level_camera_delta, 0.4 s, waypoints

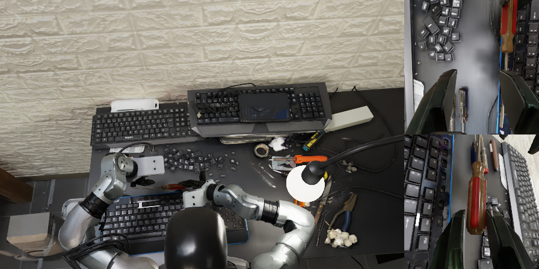R -79 931 324, -82 48 32, -6 -62 79, 17. L -168 888 347, 39 90 19, 9 17 -98, 39. Camera 1014, -2 88 48, 100 2 0

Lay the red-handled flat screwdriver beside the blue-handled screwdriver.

R503489520523505494483 L557493493499499499501
